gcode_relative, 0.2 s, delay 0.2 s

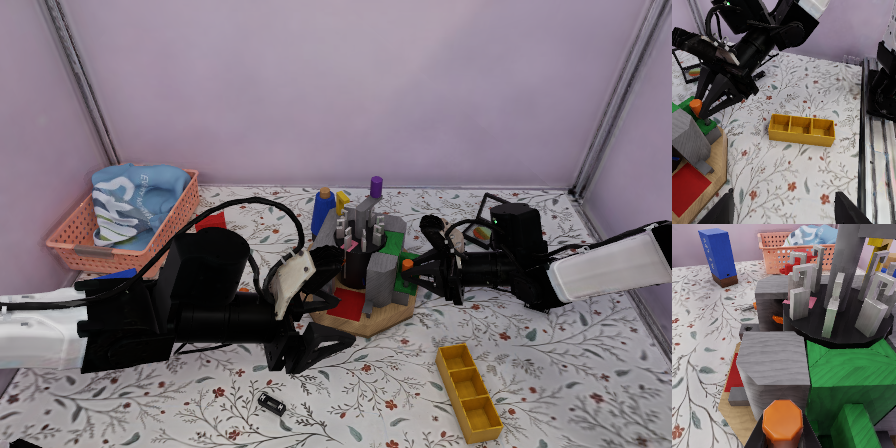R 358 -103 119, 26 91 -31, 96 -27 0, 18. L 171 18 225, 27 -87 -40, -95 -30 2, 62. Camera -171 12 679, 76 2 -65, 2 -100 0

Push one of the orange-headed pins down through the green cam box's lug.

T1 G91 G1 X0.1 Y-0.7 Z-8.5 A0.0 B0.1 C0.0 S15.2
T2 G91 G1 X0.0 Y0.0 Z0.0 A0.0 B0.0 C0.0 S62.3
